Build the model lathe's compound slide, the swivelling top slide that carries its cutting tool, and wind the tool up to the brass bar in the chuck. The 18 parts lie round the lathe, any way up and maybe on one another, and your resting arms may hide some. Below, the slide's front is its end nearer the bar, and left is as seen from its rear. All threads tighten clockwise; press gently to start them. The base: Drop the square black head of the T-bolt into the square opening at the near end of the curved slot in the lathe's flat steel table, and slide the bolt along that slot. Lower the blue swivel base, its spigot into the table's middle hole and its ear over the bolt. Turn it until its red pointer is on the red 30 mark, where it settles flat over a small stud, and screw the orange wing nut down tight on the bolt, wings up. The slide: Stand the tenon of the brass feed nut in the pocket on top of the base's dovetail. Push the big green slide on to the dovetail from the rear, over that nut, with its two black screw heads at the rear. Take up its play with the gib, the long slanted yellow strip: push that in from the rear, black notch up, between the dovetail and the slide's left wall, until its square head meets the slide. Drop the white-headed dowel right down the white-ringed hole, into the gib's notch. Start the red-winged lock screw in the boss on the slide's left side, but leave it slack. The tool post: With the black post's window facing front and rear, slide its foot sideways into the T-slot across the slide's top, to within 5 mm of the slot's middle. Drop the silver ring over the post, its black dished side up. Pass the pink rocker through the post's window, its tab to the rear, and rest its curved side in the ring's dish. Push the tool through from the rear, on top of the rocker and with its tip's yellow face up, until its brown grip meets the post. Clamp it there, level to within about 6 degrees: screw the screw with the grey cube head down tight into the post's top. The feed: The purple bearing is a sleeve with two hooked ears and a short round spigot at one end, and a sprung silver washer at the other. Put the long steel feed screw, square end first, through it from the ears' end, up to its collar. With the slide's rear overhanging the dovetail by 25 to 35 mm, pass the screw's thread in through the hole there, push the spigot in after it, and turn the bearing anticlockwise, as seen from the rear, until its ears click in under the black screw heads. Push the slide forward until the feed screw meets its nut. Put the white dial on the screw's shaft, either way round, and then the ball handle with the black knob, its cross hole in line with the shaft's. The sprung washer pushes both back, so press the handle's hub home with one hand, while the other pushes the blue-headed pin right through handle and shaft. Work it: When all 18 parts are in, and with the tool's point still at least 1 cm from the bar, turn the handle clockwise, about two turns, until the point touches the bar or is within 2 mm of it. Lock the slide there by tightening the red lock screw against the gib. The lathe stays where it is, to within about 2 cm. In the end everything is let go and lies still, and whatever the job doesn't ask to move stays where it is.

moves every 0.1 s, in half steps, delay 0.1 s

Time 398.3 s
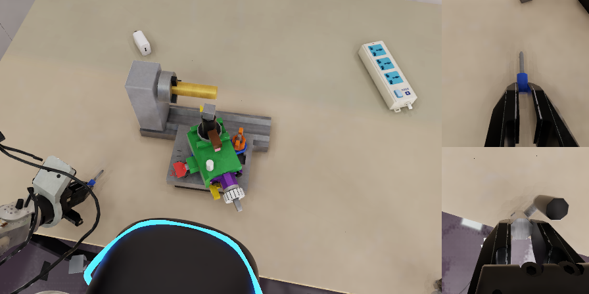C563 R595667266496598520599501512020e564600229 L436671313537568563586501449010e408615246

hold
R467480489518492496490 L532490488491510490491
R433458479535482494490 L564482476483520479491
R388446479556472495490 L600474462474530469491
R352452500565460497490 L613472455469534466491
